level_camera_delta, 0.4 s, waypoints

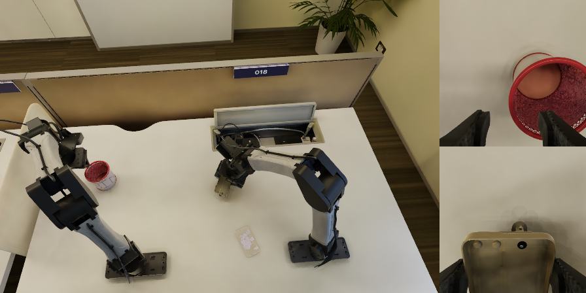R 15 929 436, -31 95 9, 89 32 -33, 52. L -515 829 448, 0 98 19, 100 -1 7, 36. Camera 969, -1 84 53, 100 1 0

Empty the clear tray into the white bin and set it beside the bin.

R496456505503501504459 L500500500500500500501
